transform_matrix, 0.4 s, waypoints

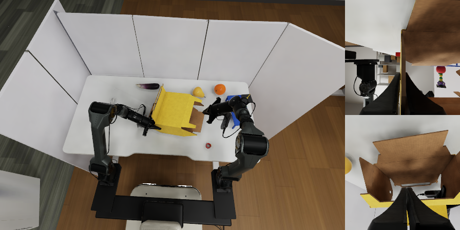R 330 -205 172, 22 53 -82, -93 38 0, 0. L 265 57 70, -20 -88 -43, 98 -22 -1, 2. Camera -153 -38 1067, 46 2 -89, 5 -100 1
right matrix: -0.308 -0.926 0.218 0.330 -0.759 0.378 0.530 -0.205 -0.573 -0.002 -0.819 0.172; gripper: 0.000
left matrix: 0.091 0.975 -0.201 0.265 0.423 -0.220 -0.879 0.057 -0.902 -0.005 -0.433 0.070; gripper: 0.002

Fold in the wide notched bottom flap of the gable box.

right matrix: -0.312 -0.924 0.220 0.334 -0.759 0.381 0.528 -0.175 -0.572 -0.002 -0.820 0.177
left matrix: 0.103 0.976 -0.191 0.267 0.437 -0.217 -0.873 0.056 -0.894 0.006 -0.449 0.070; gripper: 0.000
